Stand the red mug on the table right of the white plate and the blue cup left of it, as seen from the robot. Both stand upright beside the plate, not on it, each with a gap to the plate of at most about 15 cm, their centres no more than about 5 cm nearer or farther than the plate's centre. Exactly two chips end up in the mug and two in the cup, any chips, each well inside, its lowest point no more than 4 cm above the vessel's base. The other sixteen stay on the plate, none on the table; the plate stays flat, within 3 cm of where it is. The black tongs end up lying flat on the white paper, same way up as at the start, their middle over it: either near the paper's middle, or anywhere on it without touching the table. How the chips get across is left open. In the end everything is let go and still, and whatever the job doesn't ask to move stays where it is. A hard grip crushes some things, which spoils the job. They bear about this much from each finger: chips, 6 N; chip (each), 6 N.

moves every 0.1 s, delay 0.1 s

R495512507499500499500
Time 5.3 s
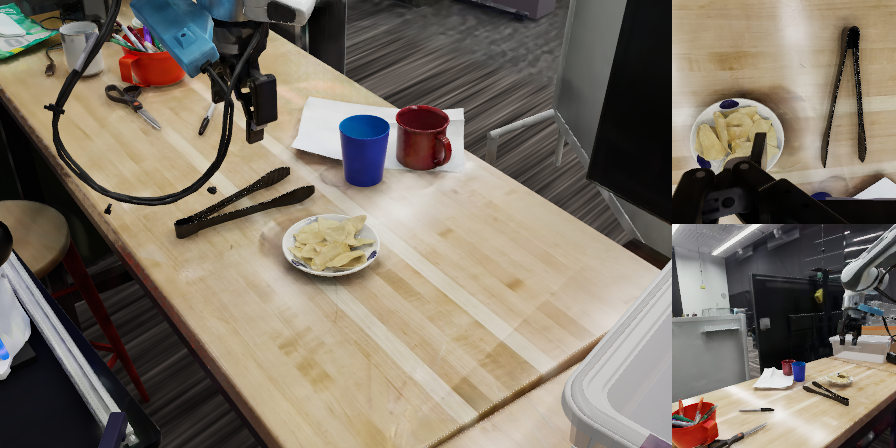C537 R464622464492599515445483582088e363521413

R489524515498499499500
R486531520497499498500
R484537525496499498500
R483539527496500497500
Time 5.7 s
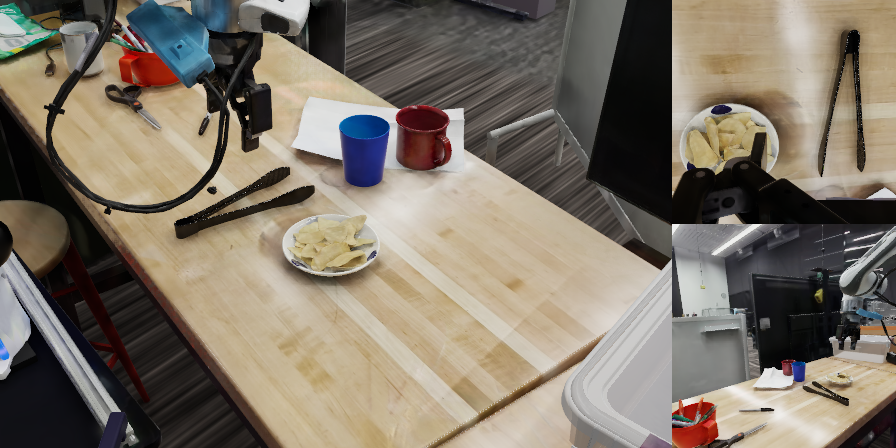C537 R461628467492599513444485581088e364521414

R484537526496500497500
R484537526496500497500
R484537525496500497500
R485536524496500497500
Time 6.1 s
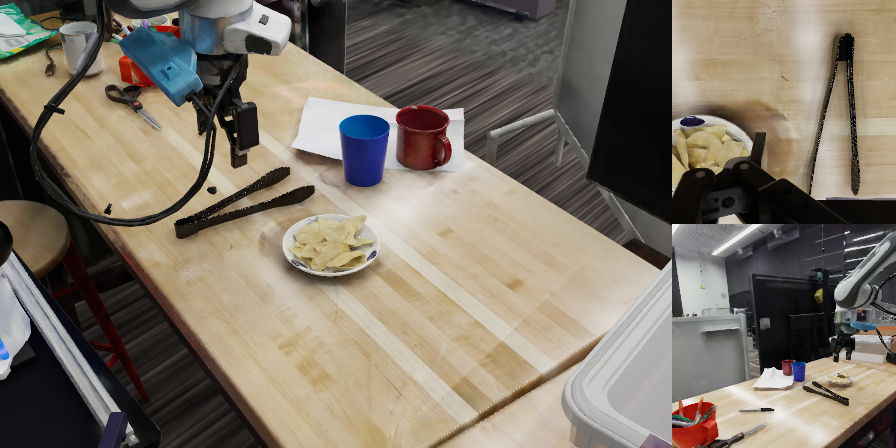C537 R456639474494599509442489581088e367520417

R486538523496500498500
R487540521496500498500
R489538519497501498500
R493529515497501498500
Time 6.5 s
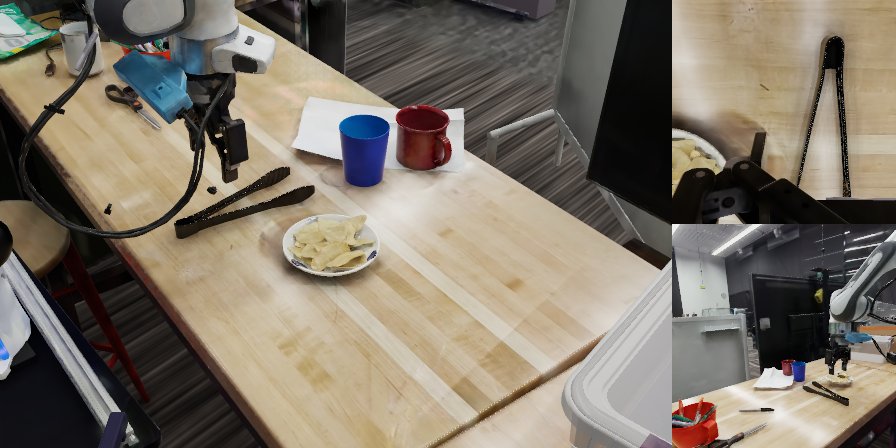C537 R452650480496600505441494580088e373519422

R496526510498501498500
R498522507498501498500
R499521505498500498500
R499519504498500498500
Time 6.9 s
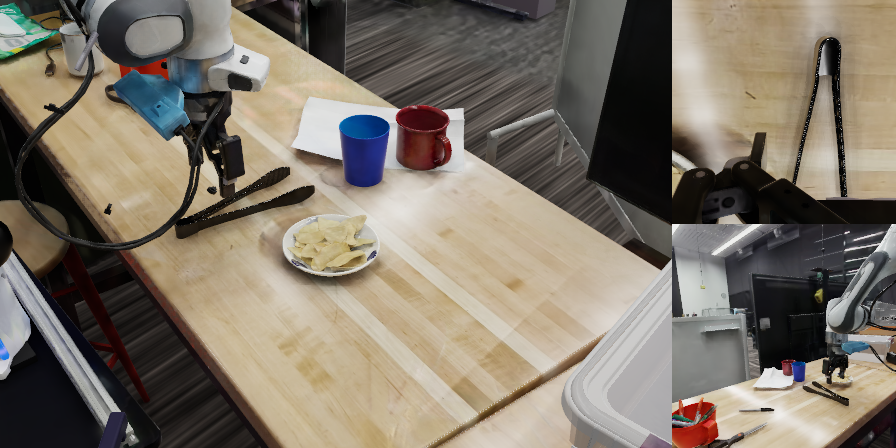C537 R450658483497600503441496581088e379518428

R499516504498500498500
R499514504
R499512504
R499511504498500498500
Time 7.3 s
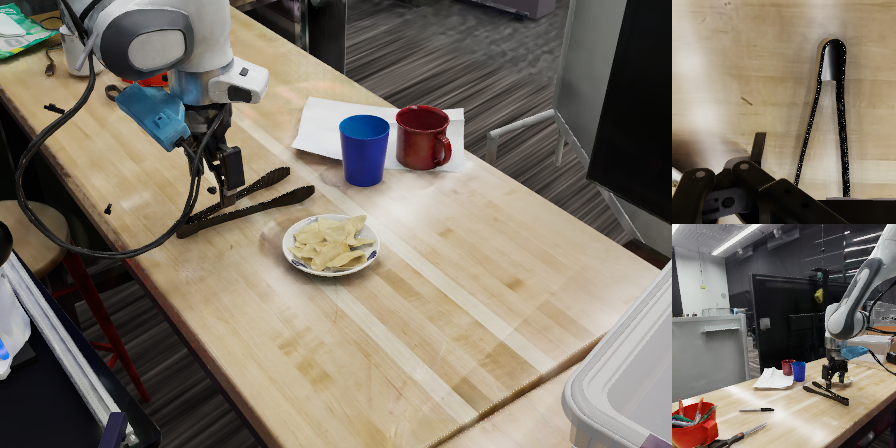C537 R450663483498600502441497580088e383518432

R499511503
R499509503
R499506503
R499504502
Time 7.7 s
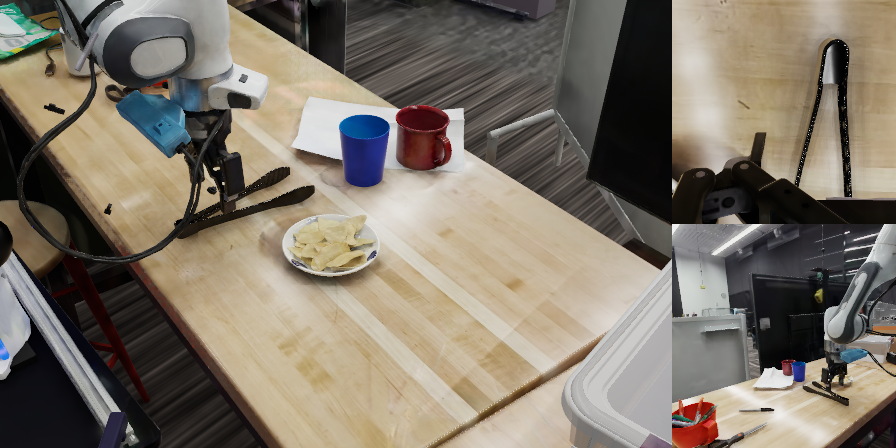C537 R450665484499600501440498580088e385518434

R500501502
R500500503
R500500503
R500500503
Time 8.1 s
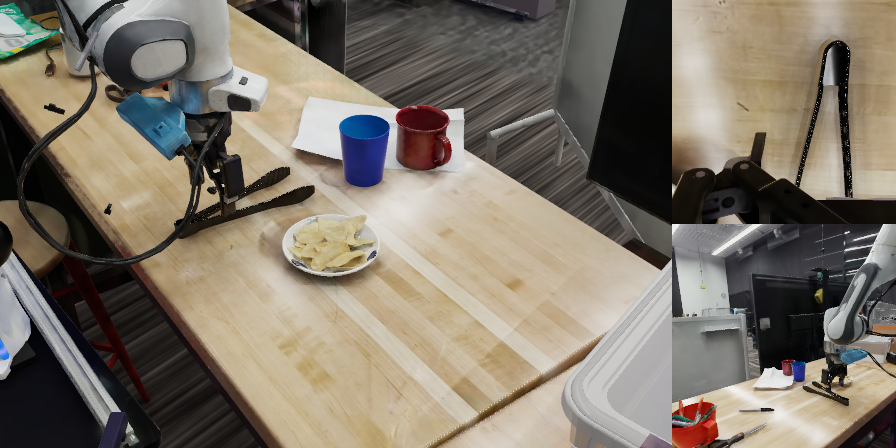C537 R450666484499600501440499580088e386518434

R499500502
hold
hold
hold
